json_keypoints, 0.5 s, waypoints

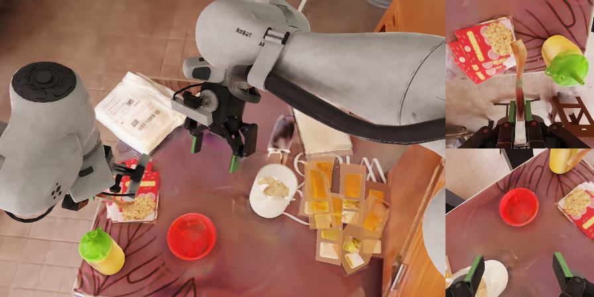R 479 72 171, -58 11 -81, 44 87 -20, 85. L 384 301 171, 0 16 -99, -100 5 0, 9. Camera 129 7 849, 49 7 -87, 13 -99 0
{"right": {"points": [548.4, 59.7, 268.1, 455.4, 26.3, 181.9, 501.8, 118.6, 160.6]}, "left": {"points": [383.7, 282.3, 289.1, 369.5, 301.7, 170.6, 398.9, 300.3, 170.5]}}

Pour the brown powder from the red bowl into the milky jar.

{"right": {"points": [574.9, 6.6, 277.7, 479.3, -20.6, 192.2, 535.2, 65.5, 167.6]}, "left": {"points": [371.1, 198.7, 268.4, 363.8, 230.6, 152.5, 383.8, 229.5, 152.6]}}
